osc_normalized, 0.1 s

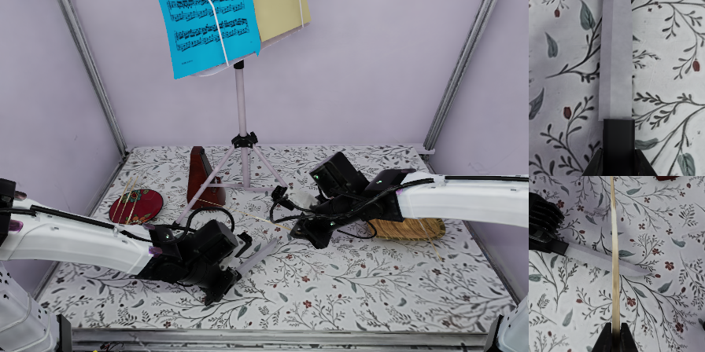R 249 -48 134, 26 57 -78, 91 -42 0, 4. L 188 108 36, 35 -32 -88, -68 -73 -1, 24. Camera -177 8 663, 76 2 -65, 2 -100 -2

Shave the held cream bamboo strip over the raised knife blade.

[0.004, 0.000, -0.002, 0.000, 0.000, 0.000, 1.00, -0.023, -0.044, 0.067, -0.006, 0.001, 0.033, 1.00]
